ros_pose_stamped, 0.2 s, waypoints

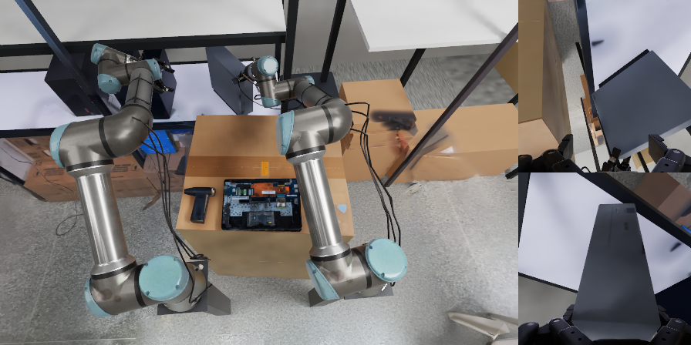R 925 58 52, 62 34 -71, -50 87 -2, 88. L 858 369 113, 16 -74 -66, 96 -4 29, 88. Camera -143 40 1021, 48 -2 -88, -7 -100 -2
right_pose: {position: {x: 0.9254, y: 0.0581, z: 0.0520}, orientation: {x: -0.243, y: 0.891, z: 0.091, w: 0.373}}
right_gripper: {position: 0.0876}
left_pose: {position: {x: 0.8580, y: 0.3690, z: 0.1128}, orientation: {x: 0.696, y: 0.587, z: -0.192, w: 0.367}}
left_gripper: {position: 0.0876}

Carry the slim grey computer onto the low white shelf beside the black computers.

right_pose: {position: {x: 0.9263, y: 0.0597, z: 0.0530}, orientation: {x: -0.222, y: 0.895, z: 0.077, w: 0.378}}
right_gripper: {position: 0.0656}
left_pose: {position: {x: 0.8580, y: 0.3689, z: 0.1128}, orientation: {x: 0.696, y: 0.586, z: -0.191, w: 0.368}}
